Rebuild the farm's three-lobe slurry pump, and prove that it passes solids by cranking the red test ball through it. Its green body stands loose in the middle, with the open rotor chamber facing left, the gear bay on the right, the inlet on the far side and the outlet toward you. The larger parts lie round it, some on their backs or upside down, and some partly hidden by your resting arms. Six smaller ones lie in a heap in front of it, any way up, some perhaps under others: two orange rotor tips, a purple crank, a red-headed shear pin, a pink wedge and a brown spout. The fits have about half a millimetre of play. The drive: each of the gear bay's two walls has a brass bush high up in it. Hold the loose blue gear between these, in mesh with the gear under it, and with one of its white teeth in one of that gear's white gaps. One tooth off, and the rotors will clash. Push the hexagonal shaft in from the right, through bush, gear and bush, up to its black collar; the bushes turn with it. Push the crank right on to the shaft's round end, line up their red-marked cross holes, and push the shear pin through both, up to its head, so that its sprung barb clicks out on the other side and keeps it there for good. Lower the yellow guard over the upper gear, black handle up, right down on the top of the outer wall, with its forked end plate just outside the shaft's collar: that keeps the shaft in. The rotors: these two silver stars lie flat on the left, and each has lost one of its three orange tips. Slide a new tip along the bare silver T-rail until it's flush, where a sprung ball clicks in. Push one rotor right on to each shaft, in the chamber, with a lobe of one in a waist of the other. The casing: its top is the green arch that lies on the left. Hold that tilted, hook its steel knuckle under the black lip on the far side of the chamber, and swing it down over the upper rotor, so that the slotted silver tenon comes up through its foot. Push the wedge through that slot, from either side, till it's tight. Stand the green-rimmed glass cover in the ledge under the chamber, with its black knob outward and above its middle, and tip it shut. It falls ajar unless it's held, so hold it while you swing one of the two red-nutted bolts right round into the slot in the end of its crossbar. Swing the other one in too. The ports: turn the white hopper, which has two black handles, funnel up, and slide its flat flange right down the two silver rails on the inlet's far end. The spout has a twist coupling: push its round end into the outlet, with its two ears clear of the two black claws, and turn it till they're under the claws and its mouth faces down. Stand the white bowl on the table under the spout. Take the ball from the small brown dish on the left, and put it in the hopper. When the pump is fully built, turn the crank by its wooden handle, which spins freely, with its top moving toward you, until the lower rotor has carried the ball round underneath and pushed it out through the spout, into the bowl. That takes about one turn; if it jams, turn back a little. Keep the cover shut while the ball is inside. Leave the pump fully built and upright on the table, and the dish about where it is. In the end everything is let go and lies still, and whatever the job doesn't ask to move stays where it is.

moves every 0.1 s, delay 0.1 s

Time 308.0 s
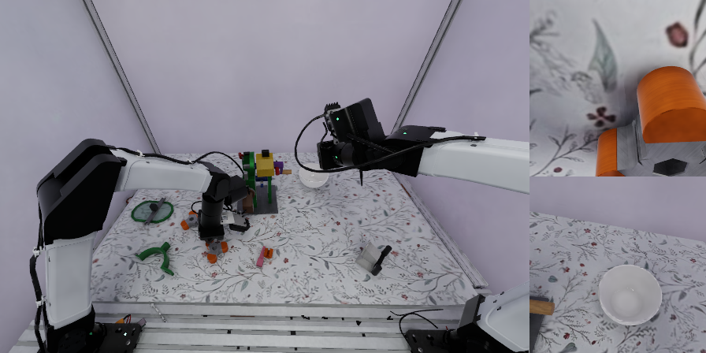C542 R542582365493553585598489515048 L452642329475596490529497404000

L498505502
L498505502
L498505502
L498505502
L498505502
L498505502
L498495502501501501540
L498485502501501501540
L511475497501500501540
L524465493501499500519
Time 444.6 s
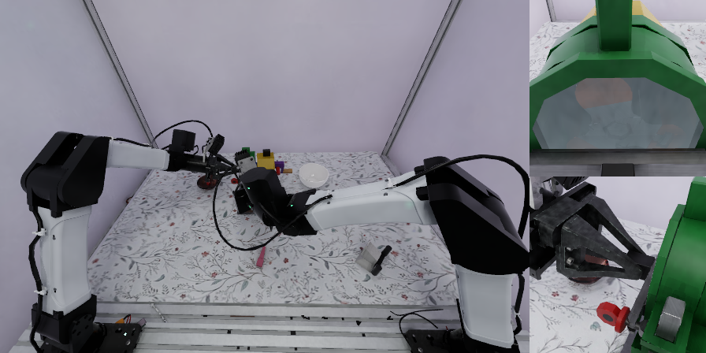C542 R479603354455533583588500548000 L473610379597526504504499400016

R497507501
R498505501
R498505502
R499504503
R500505503
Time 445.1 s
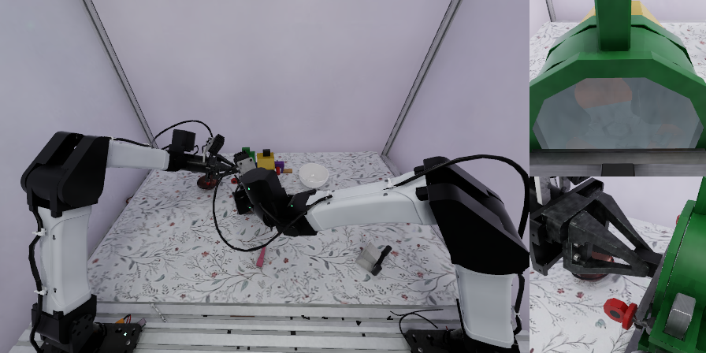C542 R478604354453534582587501550000 L473610379597525504504499400016

R500505503
R501503502
hold
hold
hold
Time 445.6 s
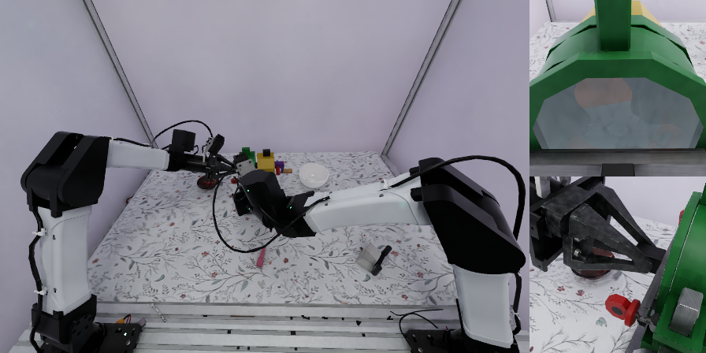C542 R478605354453534581587501550000 L473610379597525504504499400016

hold
L500500500500500500530
L500500501500500500530
L500500501500499500527
L499502506501497502500
L499504508502496503500
L499505509502496503500
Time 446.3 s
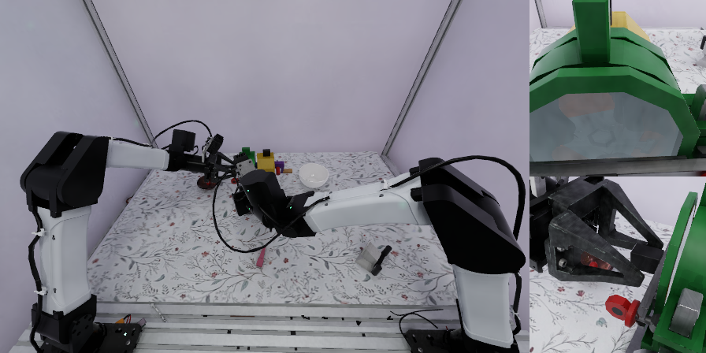C542 R478605354453534581587501550000 L473608377597523500500497400045

L499505509502496503500
L499504509502496503500
L499504508502496503500
L499503507502497502500
L499502505501498501500
L500501504
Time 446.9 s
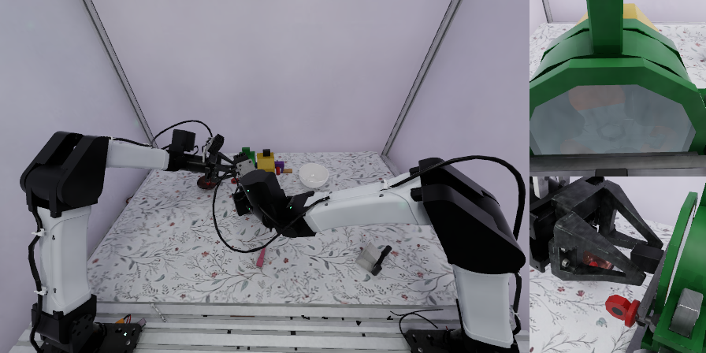C542 R478605354453534581587501550000 L473609378597525502503498400045

L500500502
hold
hold
hold
R502506492493503499540 L487496500
R504512483487507499540 L473494500
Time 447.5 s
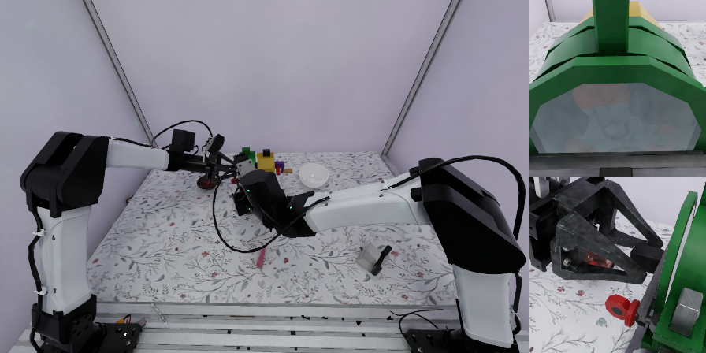C542 R478605354453534581587501550010 L473609379597525503504499400045

R507519475481511498537 L468493501506501499500
R507518469479514498510 L465490502512502498500
R506516464480517499505 L476489501520504497500
R509519463481520497500 L488488500525506496500
R514526462483523495500 L494489499528507496500
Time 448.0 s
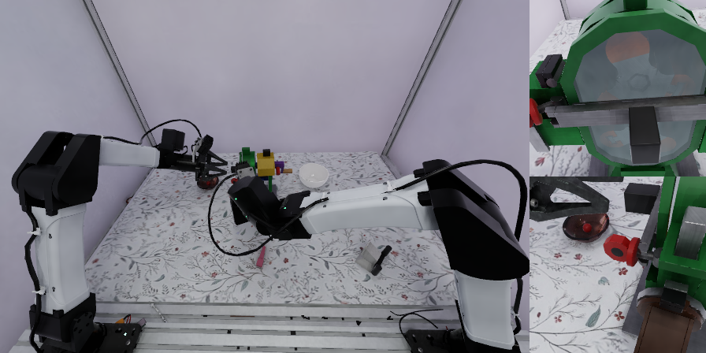C542 R479611345463552577592511537047 L463610383596526509505513401045

R517534461484525492500 L495491501530507495500
R521542459487526489500 L493495501529506496500
R524543458491526487500 L492498502528505496500
R524532468495521488500 L492501500521504497500
R525527469500521489500 L493504500519504498500
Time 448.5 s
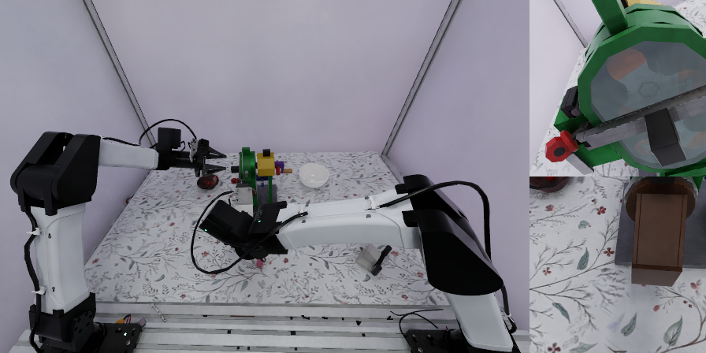C542 R480622332483565574599511514047 L463606385597520512502545411045

R526523469504522490500 L493507500519504498500
R522519473506520491500 L493510500516504498500
R522522467509518490500 L493513500516504498500
R525522465512517489500 L493517501516503499500
R524517469514516490500 L493521500514503499500
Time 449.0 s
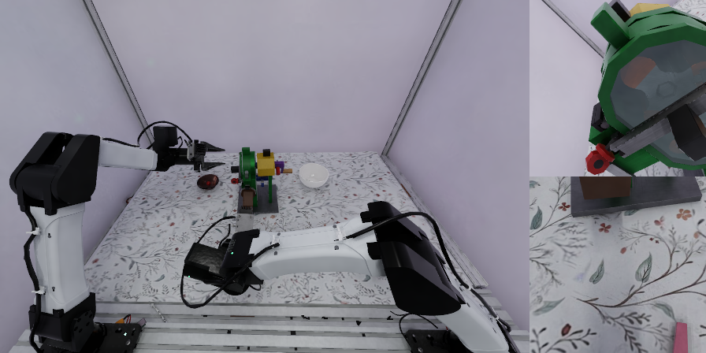C542 R484633319504565576599505490047 L462601388598514515501569428045

R524517468517513491500 L492523501514503500500
R525515468520511491500 L492522502514502500500
R523511472520509492500 L492521502514502500500
R518502482517506493500 L492520503517502500500
R516493492513503493500 L492520504520502500500
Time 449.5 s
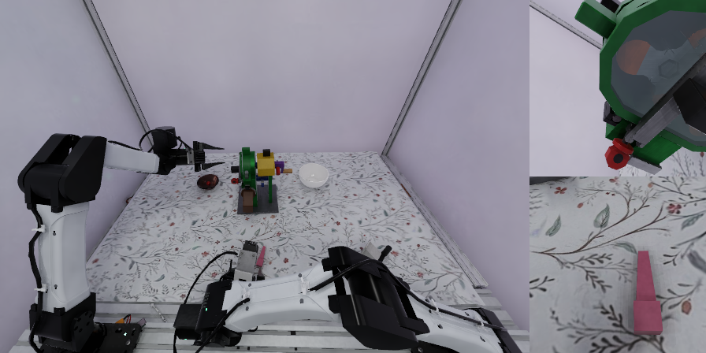C542 R487643307516555582597504478047 L462602390598510516500583444045

R513485501509501494500 L493521506522502500500
R509482504508500494500 L495521508524502500500
R507484503506499493500 L500520511524501501500
R507485503506499493500 L503516512524501501500
R507488502505498493500 L504512511520501500500
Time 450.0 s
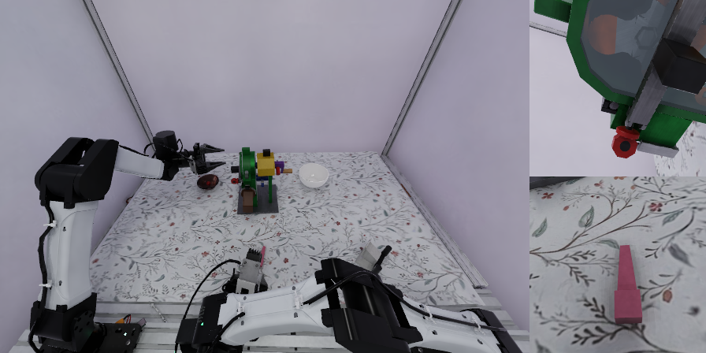C542 R489642306519550585597506475047 L461605394598505517500596473045

R508494501503498492500 L506511510516501500500
R508498500502499493500 L507513508512500500500
R507500499500499494500 L507515507510500500500
R505502498500499496500 L508515507508500500500
R502504498 L508516507508499500500
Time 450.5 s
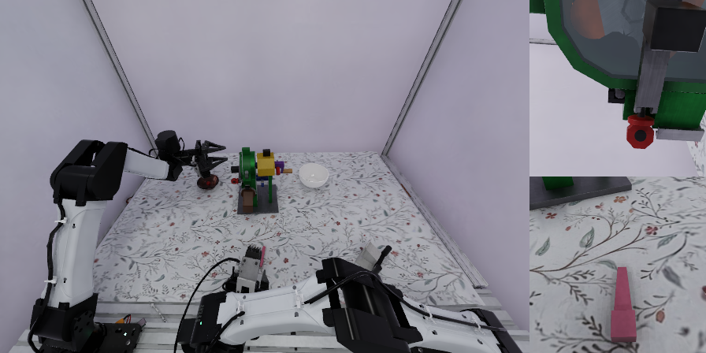C542 R491639307520545587597502476047 L463604397599501517500600494045

R501504498 L507516507506499501500
R501504498 L504516505503499501500
R501504498 L503516505
R500503498 L501516504
R499502499 L501518503497498501500
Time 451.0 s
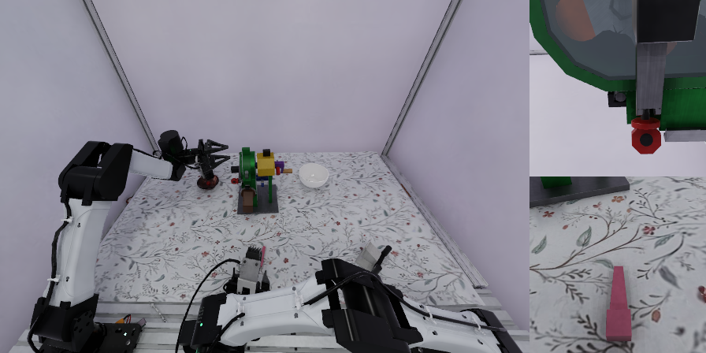C542 R491640306521545587597501477047 L464604398599499516500600503045

L501519503496498501500
L501519503496498500500
L501517503496498500500
L501512502497499500500
L500504501
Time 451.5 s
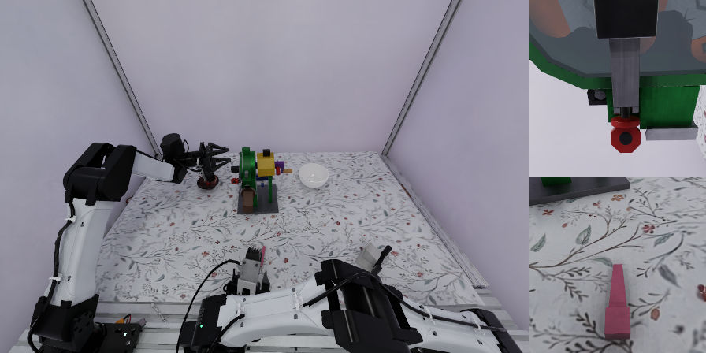C542 R491640306521545587597500477047 L465609398599500517500600500045

hold
L499498500
L500498499
L500497499
L499497499
L499498500
L500498499
L500498499
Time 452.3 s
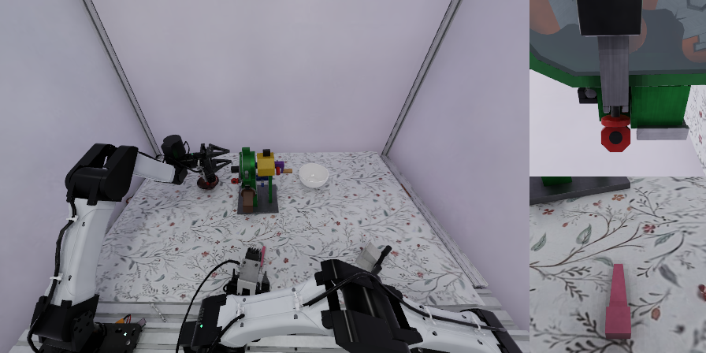C542 R491640306521545587597500477047 L465609399598500517500600499045

L500498499
hold
L507498501500500500492
L514498502500500500492
L517498503500500500494
L519498504
L515501505
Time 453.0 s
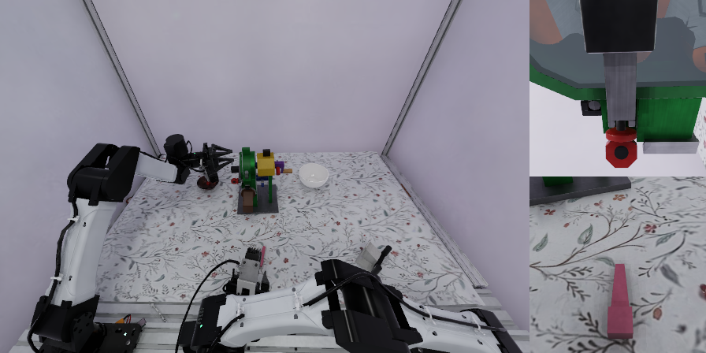C542 R491640306520545587597501477047 L469607398599499516500600501038

L511505506
L508507507497498501500
L508509507497499501500
L509510507497499501500
L511511506
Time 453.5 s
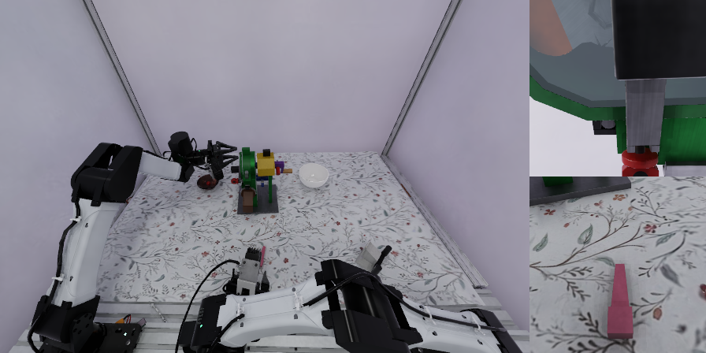C542 R491640306520545587597501477047 L472606399599499516501600502038

L508512505497499501500
L506512504497499501500
L506512504497499501500
L506512504497499501500
L506512504497499501500
L506512504497499501500
L505511504497499501500
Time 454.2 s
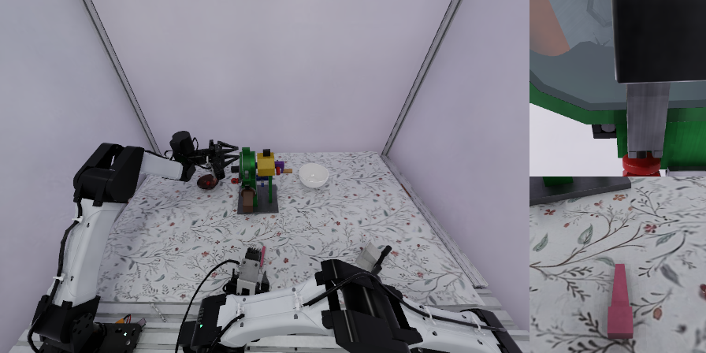C542 R491640306520545587597501477047 L473606399599499516501600502037

L505511503497499501500
L505510503
L503505500
L497498501
L496495500
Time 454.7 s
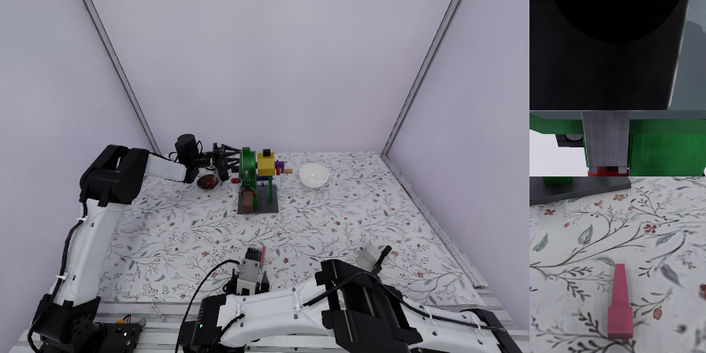C542 R491640306520545587597501477047 L476610400598501518500600497037

L496495500503500500500
L496495500
L497495499
L498495499
L499495498
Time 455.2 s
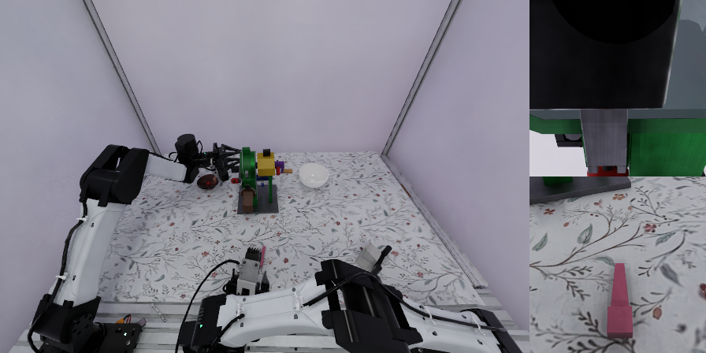C542 R491640306520545587597501477047 L476610400598501518499600498037

L499495498
L499495498
L499495499
L499495499501500500495
L499496499501500500495
L499496499501500500494
L499496499501500500494
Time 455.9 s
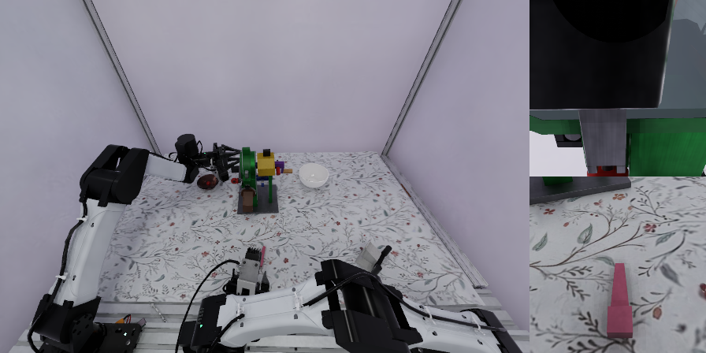C542 R491640306520545587597501477047 L476610400598501518499600499032

L499496499500500500494
L499496499500500500494
L499497499500500500494
L499498500500500500494
L500499500500500500494
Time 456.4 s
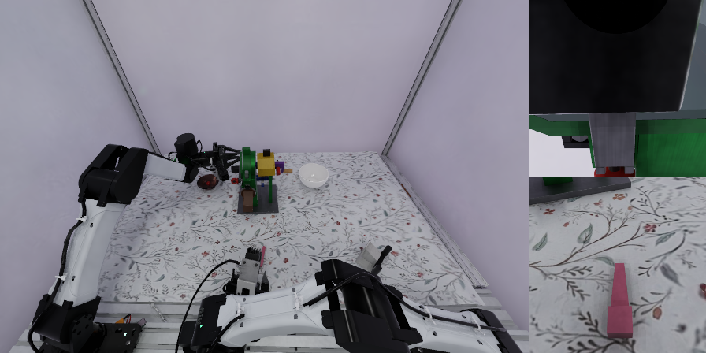C542 R491640306520545587597501477047 L475609400598501518499600499022

L500500500500500500494
L499501500500500500494
L500501500500500500495
L500501500500500500495
L500501500500500500507
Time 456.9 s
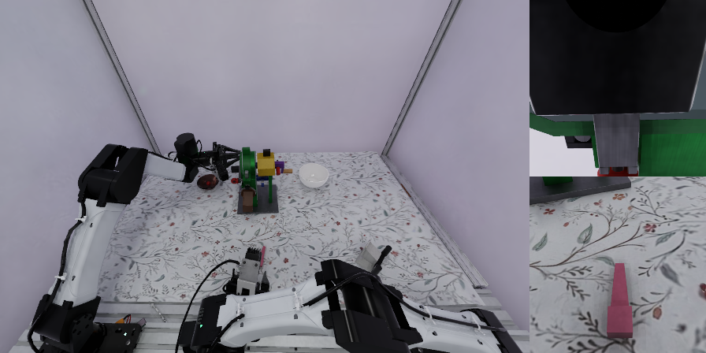C542 R491640306520545587597501477047 L475609400598501518499600499020

hold
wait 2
L497501498
L494501495
L491501492
L490501489
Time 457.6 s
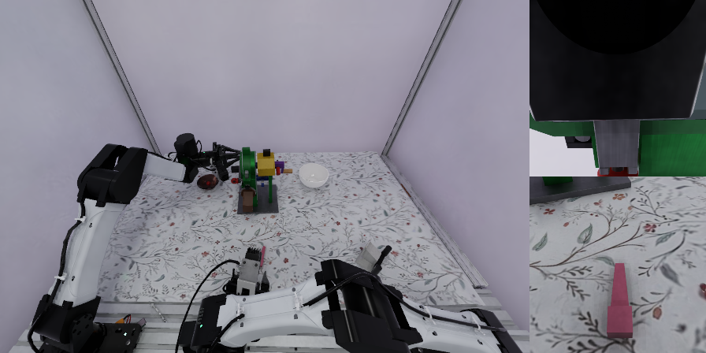C542 R491640306520545587597501477047 L475609400598501520499600499020

L489501486500503500500
L489501484500504500500
L491501485500505500500
L493501484500506500500
L494501484500506500500
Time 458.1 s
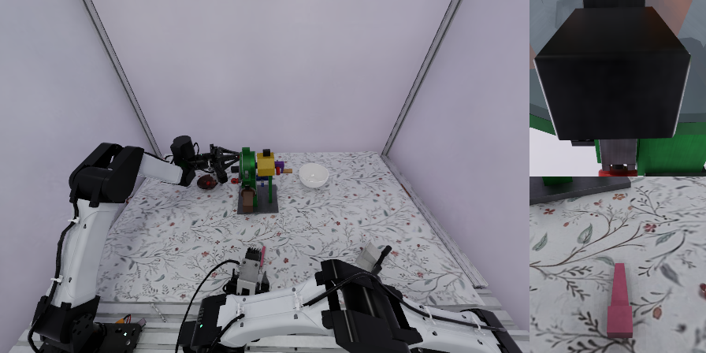C542 R491640306520545587597501477047 L473609398597501523499600499020

L494501483500507500500
L496501481500507500500
L498501480500508500500
L498501480500508500500
L499501482500508500500
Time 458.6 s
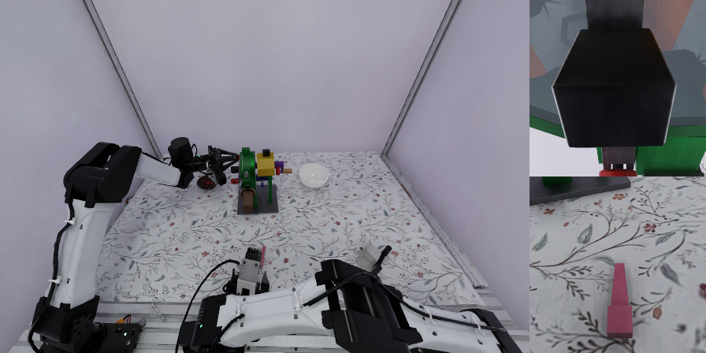C542 R491640306520545587597501477047 L472609396597501525499600499020

L500501483500509500500
L501501484500509500500
L501501485500509500500
L501501485500509500500
L501501485500509500500
L501501485500509500500
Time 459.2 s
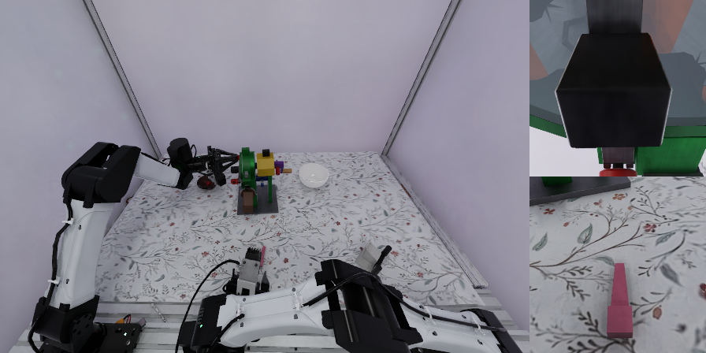C542 R491640306520545587597501477047 L472609395597501525499600499020

L501501485500509500500
L501501485500509500500
L501501485500509500500
L501501486500509500500
L501501486500509500500
L502501486500509500500
L501501486500509500500
L502501486500509500500
L502501486500509500500
L502500486500509500500
L501500489500507500526
L501500493500505500526
L501499499500501500518
L500496510501495499500
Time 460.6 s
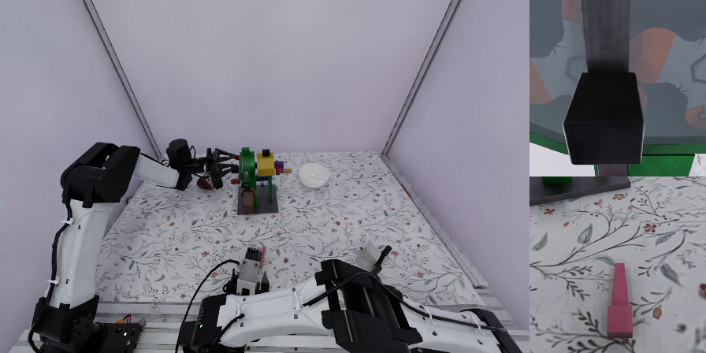C542 R491640306520545587597501477047 L472609391598501517499600499044

L499496515501491499500
L499496516501491499500
L499497516500491499500
L499497515500491500500
L499498515500491500500
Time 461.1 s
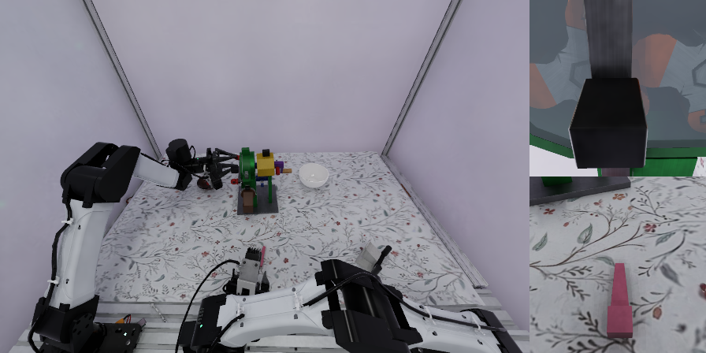C542 R491640306520545587597501477047 L472609391599501517499600500045

L499498515500491500500
L499498515500491500500
L499498514500492500500
L500498511500494500500
L500498508500496500500
L501498506
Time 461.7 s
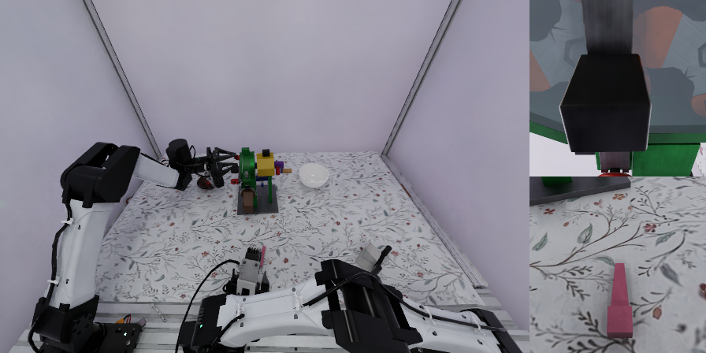C542 R491640306520545587597501477047 L471609393597501523499600499045

L501497503
L502496502
L502497500
L502498499
L501500498
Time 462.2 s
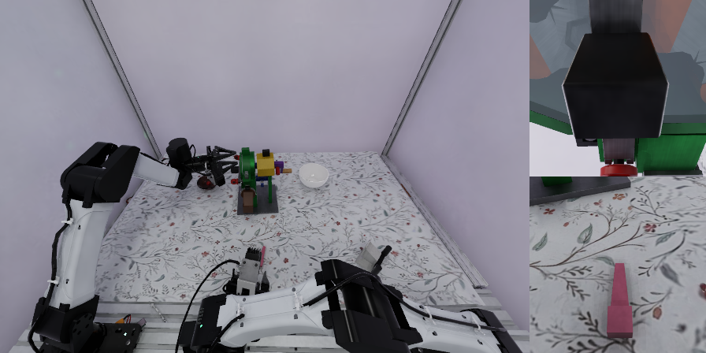C542 R491640306520545587597501477047 L471608395597501525499600499045

L501500498
L501500499
L501501499
L501501499
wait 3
L492501498
L486501496
L482502494
L483502494
L482501494
L485499493
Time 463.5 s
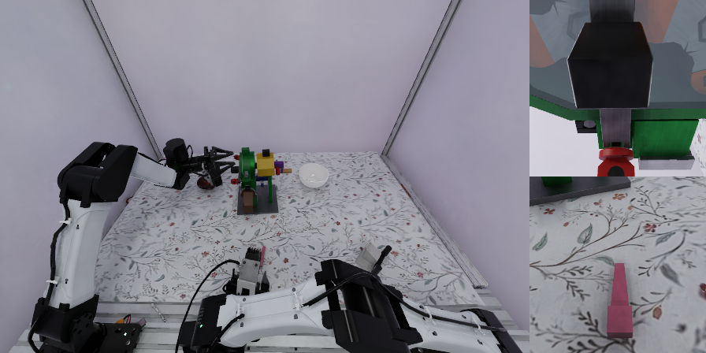C542 R491640306520545587597501477047 L468609395597501525499600499045

L486499492
L485499493
L485499493
L485500493
L487500493
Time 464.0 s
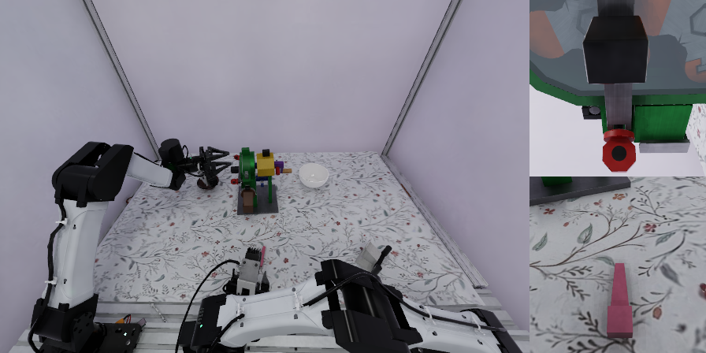C542 R491640306520545587597501477047 L465609394597501525499600500045

L490500494
L493500494
L494501494
L494501495
L494501495
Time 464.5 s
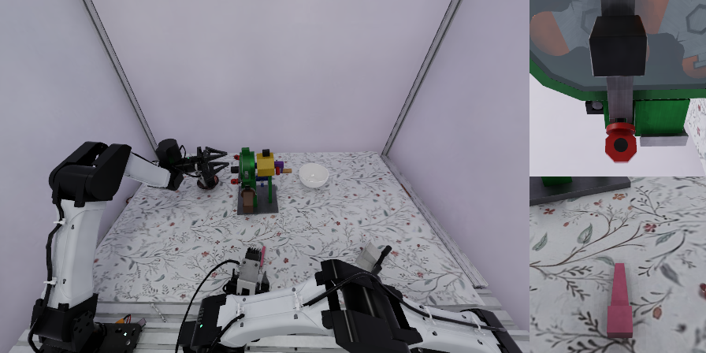C542 R491640306520545587597501477047 L463608393597501525499600500045

L495500497
L497500498
hold
hold
hold
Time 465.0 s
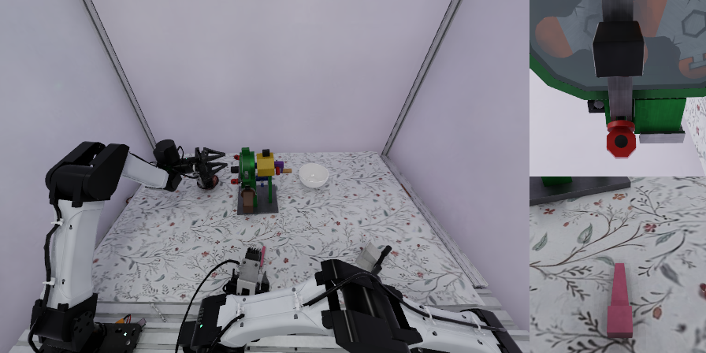C542 R491640306520545587597501477047 L462608392597500524499600501045

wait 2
L501501503499501500495
L501501506499503500495
L502501509499505500494
L502502512499506500500
L501508512497505500500
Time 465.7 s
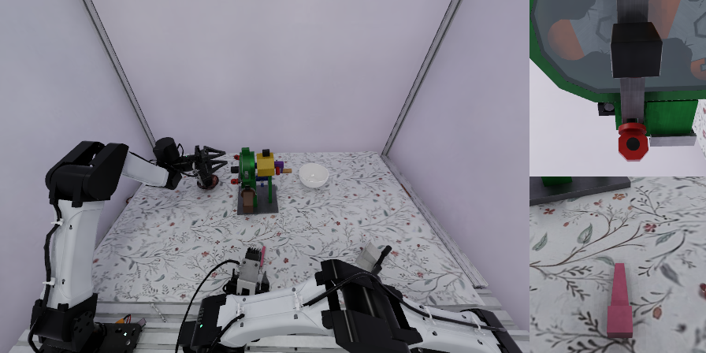C542 R491640306520545587597501477047 L462605393598499521500600504039

L500520509494503501500
L499527506492502501500
L500527505492501501500
L500524506493500501500
L500522507494500501500
